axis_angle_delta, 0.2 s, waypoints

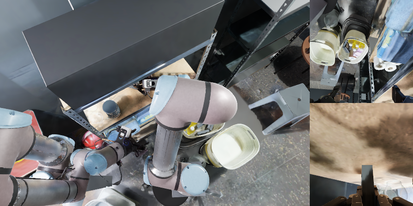R 514 -63 66, 26 81 -52, -95 30 0, 21. L 209 -87 92, 47 -56 -69, 77 64 0, 88. Camera 14 -145 1057, 36 -2 -93, -5 -100 0

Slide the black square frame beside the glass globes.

right position: 1.4 1.4 -0.1; rotation: 0.07 0.03 1.00 4.5; gripper: 0.0
left position: 0.0 0.0 0.0; gripper: 8.7
